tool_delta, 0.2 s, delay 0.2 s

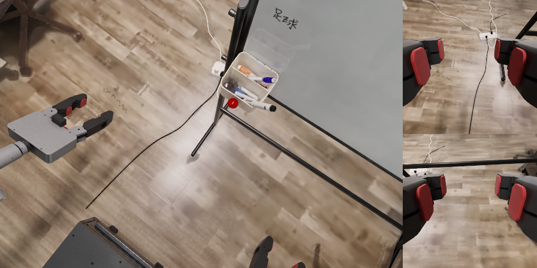R 268 946 -233, 46 69 55, 77 -1 -63, 106. L -407 1001 288, 43 67 60, 82 -2 -57, 106. Base. Camera 1651, 0 98 18, 100 0 0

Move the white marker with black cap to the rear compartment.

R500500500 L500500500 B519505500
